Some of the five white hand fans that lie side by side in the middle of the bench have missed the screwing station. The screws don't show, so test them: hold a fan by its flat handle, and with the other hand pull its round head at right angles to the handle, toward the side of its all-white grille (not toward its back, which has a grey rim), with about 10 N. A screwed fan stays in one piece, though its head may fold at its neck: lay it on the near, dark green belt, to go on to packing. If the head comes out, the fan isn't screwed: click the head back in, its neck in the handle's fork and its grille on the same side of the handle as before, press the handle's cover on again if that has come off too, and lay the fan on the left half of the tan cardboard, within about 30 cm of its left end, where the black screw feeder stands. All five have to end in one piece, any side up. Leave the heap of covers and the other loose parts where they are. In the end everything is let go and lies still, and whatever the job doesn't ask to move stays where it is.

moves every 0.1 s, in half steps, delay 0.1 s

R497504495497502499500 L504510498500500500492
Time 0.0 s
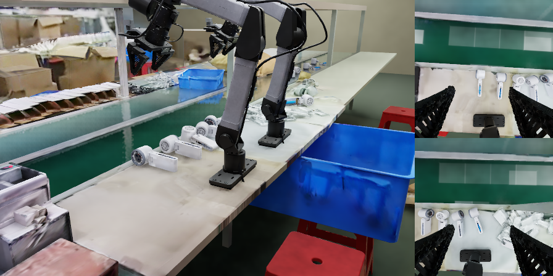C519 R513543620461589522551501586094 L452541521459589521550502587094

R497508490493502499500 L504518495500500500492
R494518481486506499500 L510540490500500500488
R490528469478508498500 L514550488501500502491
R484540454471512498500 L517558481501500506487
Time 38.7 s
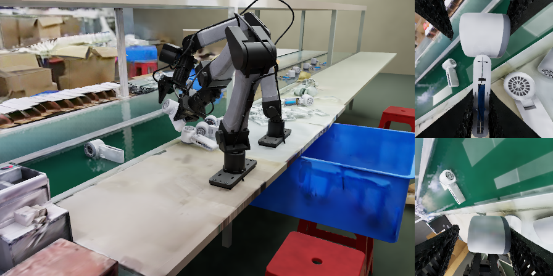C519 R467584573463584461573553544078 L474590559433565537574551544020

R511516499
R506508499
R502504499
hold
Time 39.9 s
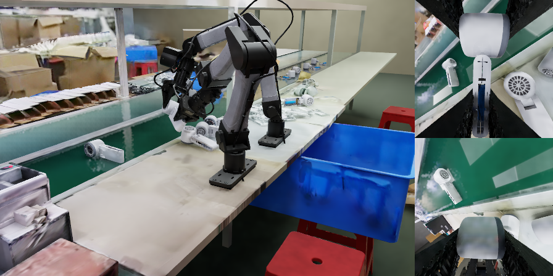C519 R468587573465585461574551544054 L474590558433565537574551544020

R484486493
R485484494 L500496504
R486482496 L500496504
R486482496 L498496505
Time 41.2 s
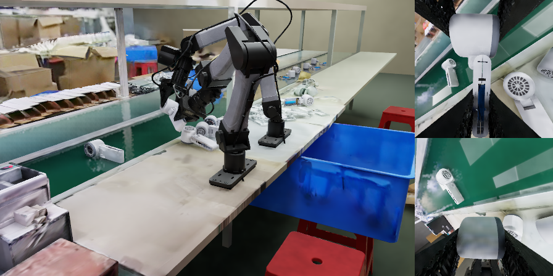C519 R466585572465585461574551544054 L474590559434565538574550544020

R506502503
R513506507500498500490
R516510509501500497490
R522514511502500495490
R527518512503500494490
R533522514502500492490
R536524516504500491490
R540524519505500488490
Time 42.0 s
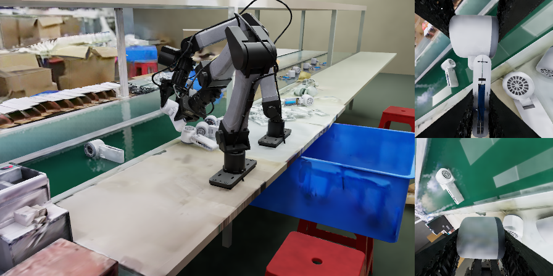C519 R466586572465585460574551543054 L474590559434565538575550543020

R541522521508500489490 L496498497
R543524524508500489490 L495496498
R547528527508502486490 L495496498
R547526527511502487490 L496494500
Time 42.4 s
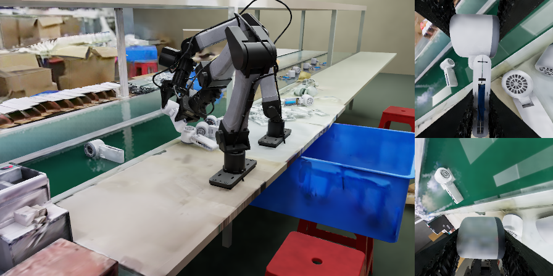C519 R467587572465584459575551542054 L475591558435566538575550542020

R542522523511500487490 L496494502
R539520522512500489490 L495494503
R538520523512500489490 L494494501
R538520523512500489490 L494494501
R538520523512500489490 L495494503
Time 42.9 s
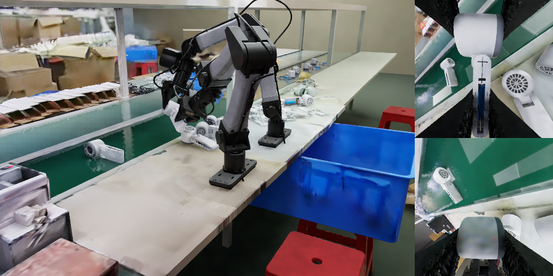C519 R468587572466584459575551542054 L475591558435566537575550542020

R537520521510500490490 L495494503
R533520518509500488490 L493494499
R528520514507502487490 L489494497
R526520513507502487490 L489494497502494504490
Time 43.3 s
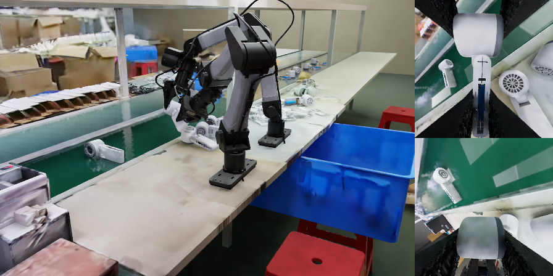C519 R469587573465584460574551543054 L476591559436567539577550541020

R526520513507502487490 L489494497502496504490
R523518513507502487490 L489494497502496504490
R522516511507502487490 L489494497502496504490
R522516511506502490490 L492494498
R521514509506502490490 L497498499
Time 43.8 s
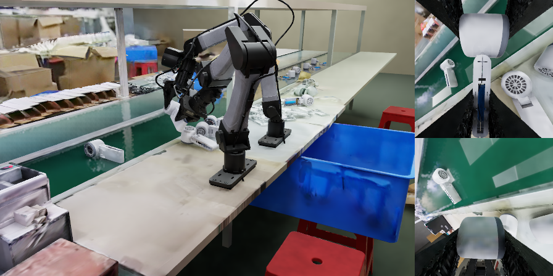C519 R469587574465585460574551543054 L475590559435566538575550542020

R521514509508502489490
R523516508509504491490
R523516508508504489490
R523516508508502489490
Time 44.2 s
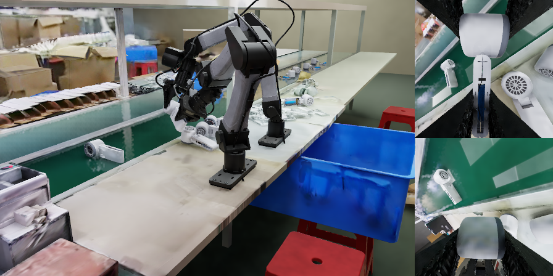C519 R469587574464585461574552543054 L475590559435565538575550543020

R523518508507502487490
R523518508507500487490
R523518508504500486490
R523518508504500486490
R523520508503498485490
R522520506503498485490
R522520506501498486490
R522520506500496484490
R522520506500496484490
R522520506500496484490
R523522505502498483490 L500502496
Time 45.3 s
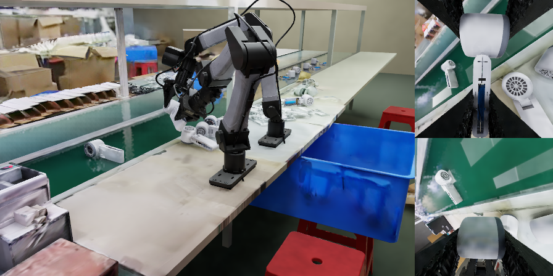C519 R469586574463584461574552543054 L475590559434565539575551543020

R523522505503498485490 L500502496
R525522504503498485490 L503504496
R525522504503500485490 L503504496
R526522506503500485490 L503504496
R524522507503500485490 L502504495
R525522504503500485490 L503504496
R525522504503500485490 L503504496
R523522505503500485490 L503504496
R525522504503500485490 L503504496
R525522504503500485490 L502504495
R523522505503500485490 L502504495
R524522507503500485540 L503504496
R525522504503500485540 L503504496
R523522504503500485532 L503504496
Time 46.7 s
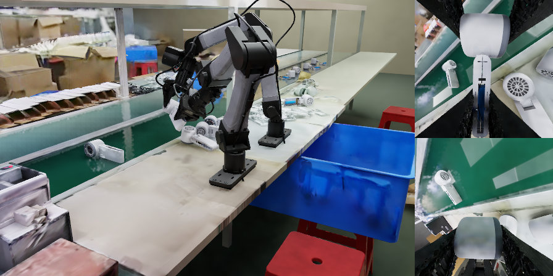C519 R470587575464585462574550544076 L473589559433563538573552544020

R512514498500500491500 L515510503497506495490
R512514498498500492500 L515510503497506495490
R511512496498500492500 L514510501497504495490
R511512496498500492500 L513510502497504495490
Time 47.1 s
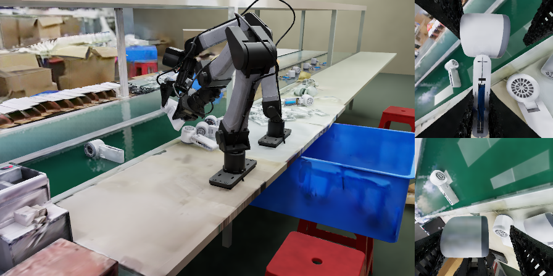C519 R471587575466587463575549545093 L473589558432563537573552545020

R490498485496498500500 L511508503498504496490
R469480476492496511500 L506504503
R472466481493496513500 L505502504
R476452493494498515500 L502500504
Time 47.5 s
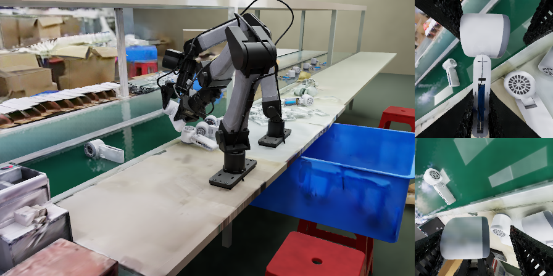C519 R472589575469587463577546544093 L474590558433565537574552543020

R487432505494498515500 L502500504
R496414514495498516500
R506406519495496516500 L499502489501500497490
R517400523496498518500 L494506473499496494490
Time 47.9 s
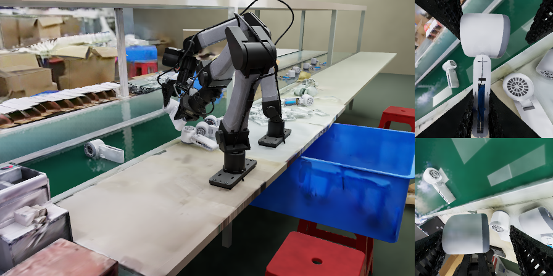C519 R473586576471588462578544544093 L474589559433564539574551544020

R524410519497498520500 L483510441496490489490
R528420517497498520500 L471518406494482485490
R525436512500498516500 L468530401486478487490
R532452517500500509500 L462544377480468484490
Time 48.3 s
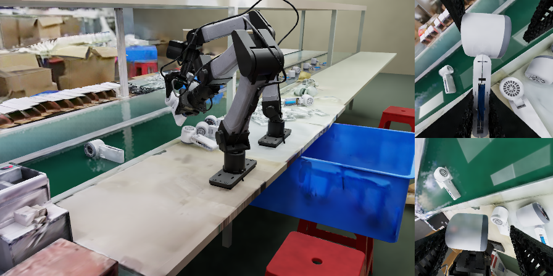C519 R475579578467585458574550544094 L475584560440562551580542543020

R540462528505504504500 L453554357476458481490
R539466529506506503500 L454554363473454485490
R547470536509508500500 L449548353476448486490
R531474524506504503500 L473536401482466487490
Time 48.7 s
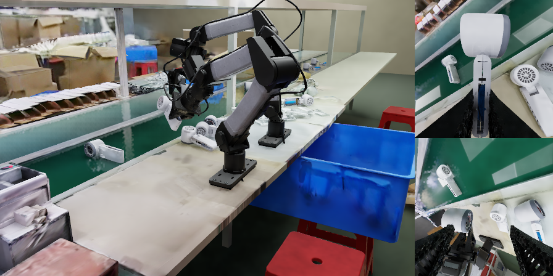C519 R480577580469585458576549543094 L469585546438566542576539552020

R506462506502498517500 L501540422487488477490
R496456502502496524500 L509544424491498471490
R497452504503496526500 L505544410493498467490
R489452504504498528500 L519540444495508471490
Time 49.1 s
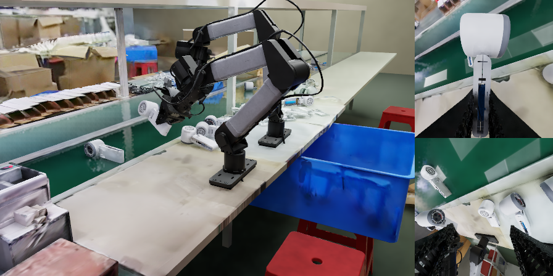C519 R486579583475588460580542543094 L460585530432568527564538567020

R489454504502498529500 L525538459499516469490
R491456505502498529500 L521532459501516468490
R495456507501498527500 L510526440505510468490
R489454504502496529500 L514518467505514472490
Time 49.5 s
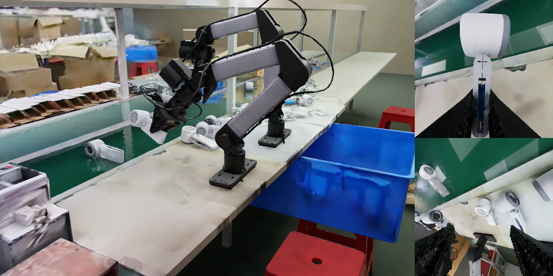C519 R490578584475588460580542542094 L458588516435574520561534572020

R489454504502496529500 L514516476508518473490
R490454503501496527500 L512516473511518471490
R494454506501498527500 L505518451512510468490
R488456502501498527500 L512516473512514473490
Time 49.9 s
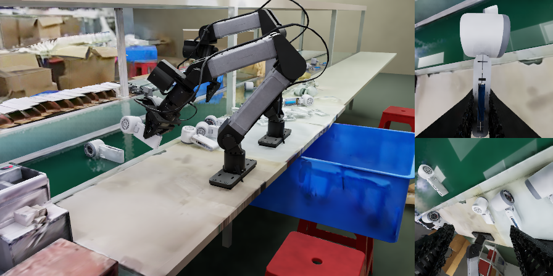C519 R493578586475588460580542543094 L454588504440578516558529576020

R489456501502498529500 L513514482516518475490
R489458501502498529500 L512514475520516473490
R491458505501498527500 L504514457520508471490
R485458501501498527500 L509514479519512476490
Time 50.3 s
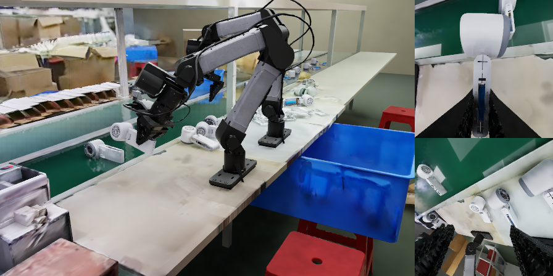C519 R496577587475588460580542542094 L451589493445583513555524580020

R482458501501496527500 L510512485521512477490
R482458501502496529500 L509514479525510475490
R485458501502498529500 L501514461526504472490
R481458499502498529500 L508514482524508478490
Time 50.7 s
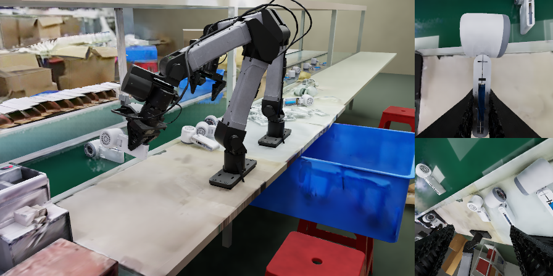C519 R498577588475588460580542543094 L447589481451586511552519583020

R478458498502498529500 L511514487525510479490
R478460498502498529500 L511516483527510478490
R479460500501498527500 L501516465528506476490
R477460499501498527500 L507516484528508480490
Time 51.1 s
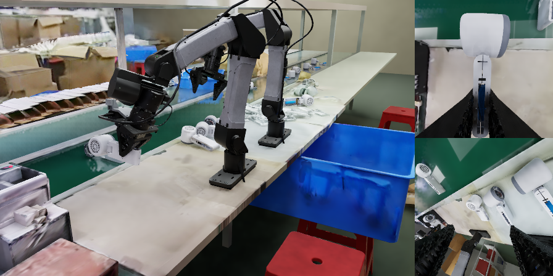C519 R500577589475588460580542543094 L444589469455589509548516586020

R477460499501498527500 L508516489527512483490
R477460499502498529500 L510518485528514485490
R478460501502500529500 L501518470530512484490
R477460499502500529500 L507518487529512486490
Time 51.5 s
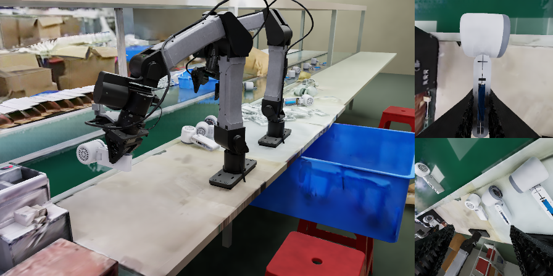C519 R501577589475588460580542543094 L440588458458591508546514588020

R477460499502498529500 L505520493530514488490
R477462499502498529500 L504522491531516490490
R479462500501498527500 L499526478531514490490
R482462501501500527500 L500544475530514493490
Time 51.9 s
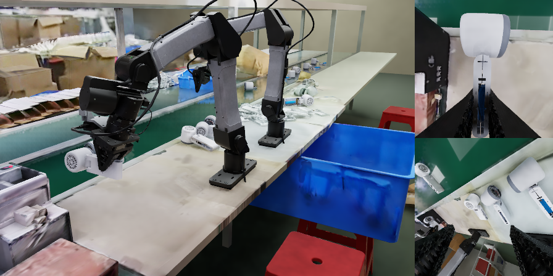C519 R502576590475588460580542543094 L437589446460591507546513588020

R482460501502500529500 L501558486530514493490
R479460500502498529500 L509556511532516492490
R478460498502498529500 L508562527531514494490
R477462499502498529500 L510562538530514497490
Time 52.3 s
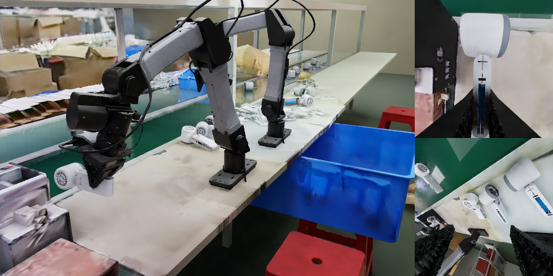C519 R504576590475588460580542542094 L435594437462592508546511588020

R475462500504498528500 L508564539529512498490
R474462498504500528500 L511566540530512497490
R474462498501500527500 L516570546532512496490
R474462498504500528500 L520566548532512496490
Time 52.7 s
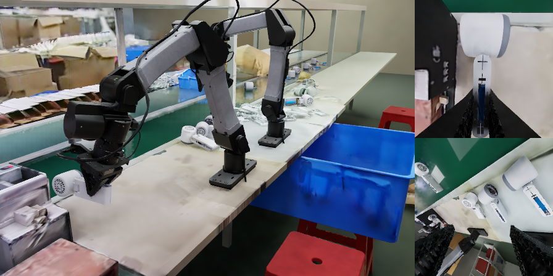C519 R505576591475588460580542543094 L434598435462592508547512587020

R474464498503500526500 L519562551532510496490
R471464498504498528500 L519558551532510496490
R471464498504498528500 L517558552530510497490
R472464499504498528500 L518556554532510496490
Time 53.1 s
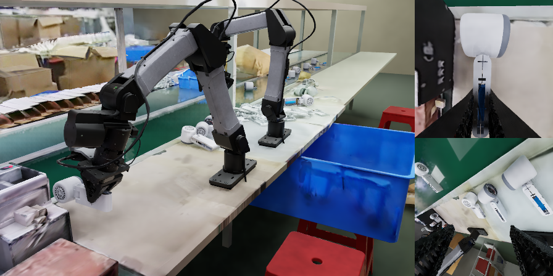C519 R506576591475588460580542543094 L434602434462592508548513587020

R472464499503500526500 L521556555531510494490
R472468499502500524500 L521554555531510494490
R471478502500500521500 L522550556531510494490
R476486506501500515500 L522548556533510493490
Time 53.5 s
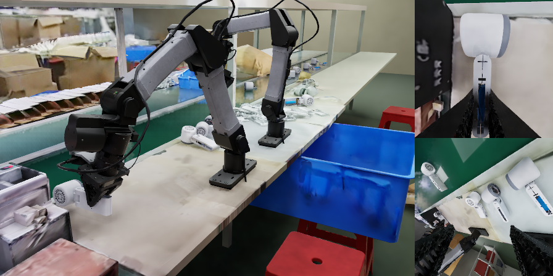C519 R505573590470587460577546543094 L434604434461592507548513587020

R482490508501500511500 L522544556533510493490
R488494507504500507500 L522544556533510493490
R493494504 L522540556531510494490
R495496503 L522540556531510494490
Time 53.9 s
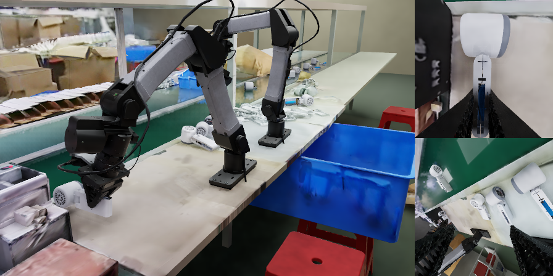C519 R502572590466585460575550543094 L434605435461592508548512587020

R498496501 L522536552529510495490
L516520541526508497490
L510504531518504499490
L509498525512502498490
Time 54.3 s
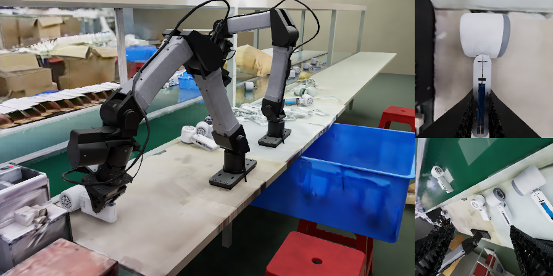C519 R502572591465585461574551543094 L435610438463591517551505586020

L505498518508502498490
L503498510
L500498504
hold
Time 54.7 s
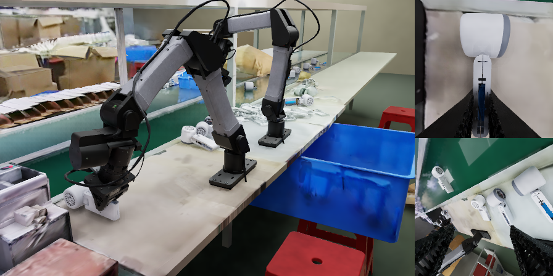C519 R502571591464585461574551543094 L436610441464591522552500586020

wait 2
L496498497
L496498497
L496498497
L496498497
L498498496
L498498496
L498498496
L498498496
L498498496
L498498496498498501537
L498498496498500501537
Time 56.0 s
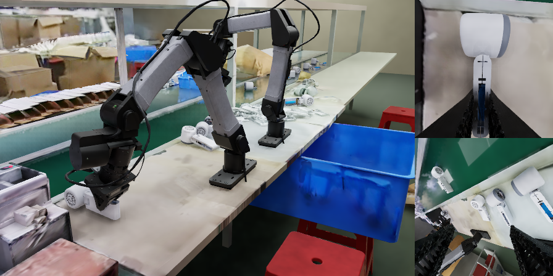C519 R502571591465585462574551544094 L437610441464591522552500586023

L498498496498500501528
L498498496
L498498496
L498498496
L498486496
L498474496
L502450504
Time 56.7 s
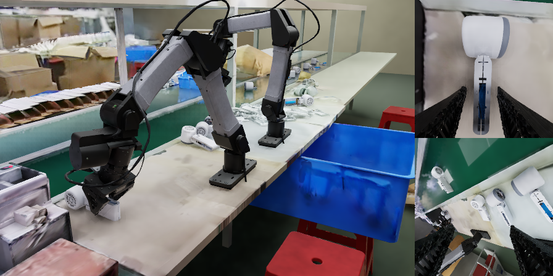C519 R502571591465585462574551544094 L436609441464591522552500586055

L509430513
L524414539
L534400557
L542412577
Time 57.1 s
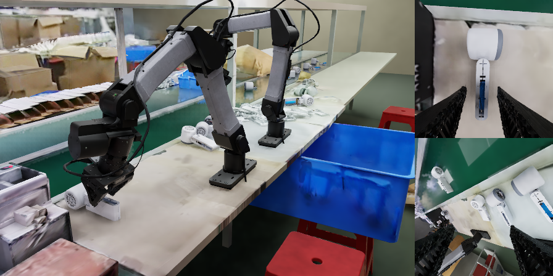C519 R502571591465585462574551544094 L437602442463590521552501586055

L555444591503502496500
L563476598509500491500
L564490595509500491500
L560488593507500492500
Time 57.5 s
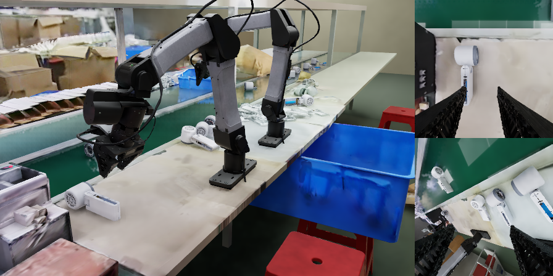C519 R502571591465585462574551544094 L442591453461590521554504584055

L559484591503498494500
L558486589
L561494590502498495500
L562500587503498494500
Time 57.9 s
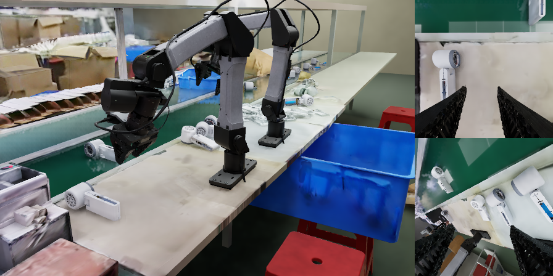C519 R502571591465585462574551544094 L448588467462590522556503583055

L561506585502498492506
L561508583501496493506
L562510584501496493500
L549510555501494493500
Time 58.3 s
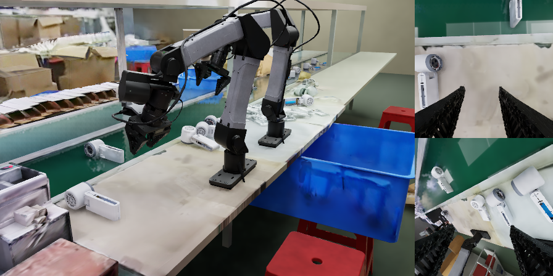C519 R502571591465585462574551544094 L455587481462589524558503581060

L547512552500492491500
L550516557500492491500
L558520573500494491500
L546514550499494494500
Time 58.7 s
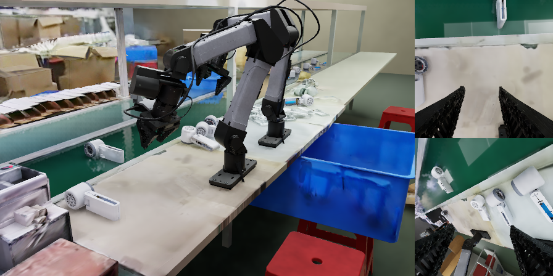C519 R502571591465585462574551544094 L461587492463589525559502580060

L545514544499490494500
L549520551498490492500
L555520568498492492500
L542516543497490495500
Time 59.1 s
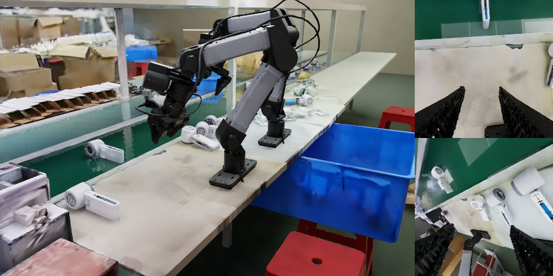C519 R502571591465585462574551544094 L467587503464590527562501579060

L538518536498486492506
L541522541496484493506
L551522559496488493500
L536516533496484497500
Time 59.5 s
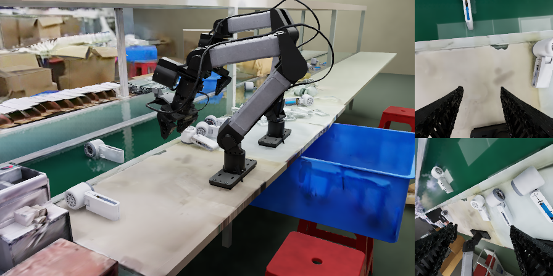C519 R502571591465585462574551544094 L474588514467590528564500576065

L529516528496480497500
L529520532495478498500
L539520554495486498500
L521514530496482502500
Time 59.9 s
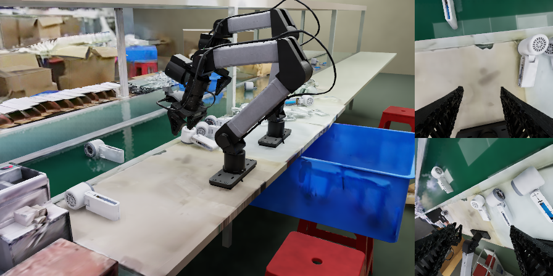C519 R502571591465585462574551543094 L481589524470591528566499575065

L511512528496476505500
L510512535497476506500
L522512561498484508500
L503506542500480509500
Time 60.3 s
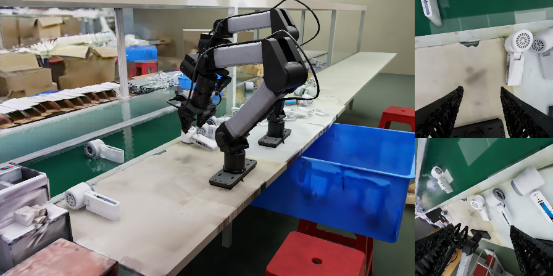C519 R502571591465585462575551543094 L488590533473592527567498574066

L496500546504478511506
L495492557506478515506
L505486575509486516500
L494482565511484517500
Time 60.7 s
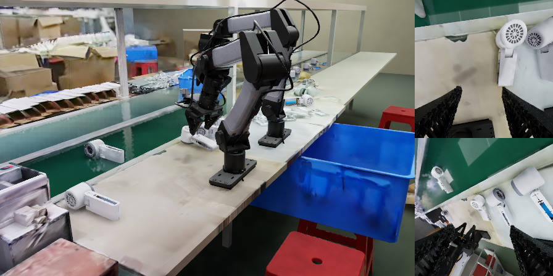C519 R502571591465585462575551543094 L494594540474594521567501574071

L487482555513482516500
L488480548513484516500
L491482550512488514500
L491484546512490514500
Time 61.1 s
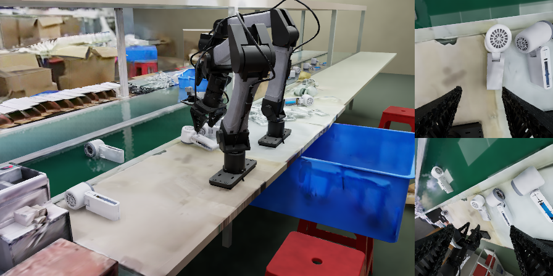C519 R502571591465585462575551543094 L497594547473594521565502576071

L487484539511490512500
L484484534511490512500
L486484533509490513500
L488484532509492513500
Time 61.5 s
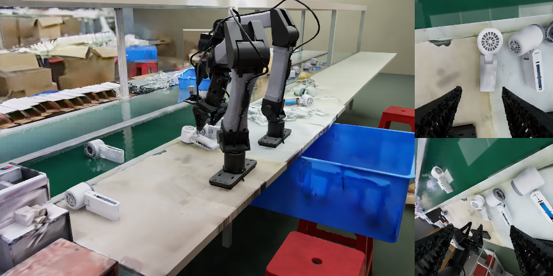C519 R502571591465585462575551543094 L498594550472594521564501577071

L488484532509494513500
L485484531509494513500
L483484528509494513500
L483486523509494513500
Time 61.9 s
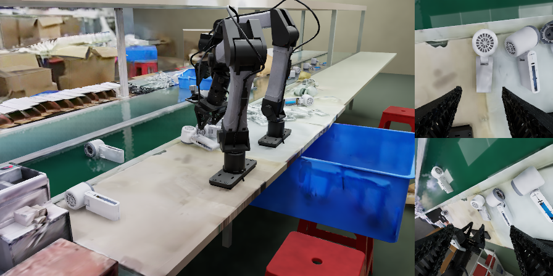C519 R502571591465585462575551543094 L500594553472594521564502577071

L480486518509492513500
L481486515509494511500
L481486515509494511500
L481486515509494511500
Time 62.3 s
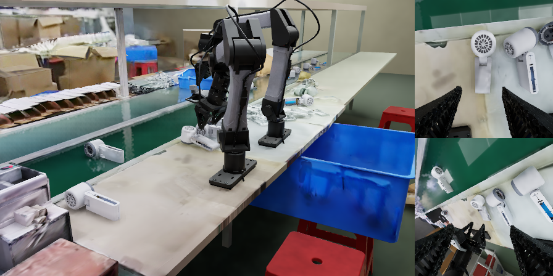C519 R502571591465585462575551543094 L500594554471593522564502577071

L483486514508494510500
L488490511507496508500
L494494506
hold
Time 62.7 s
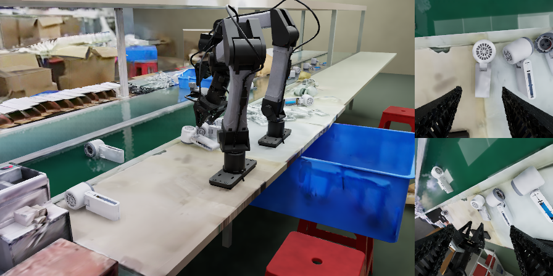C519 R502571591465585462575551543094 L497592555467591524562502579071

hold
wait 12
L502512499
L504520498
L504544498
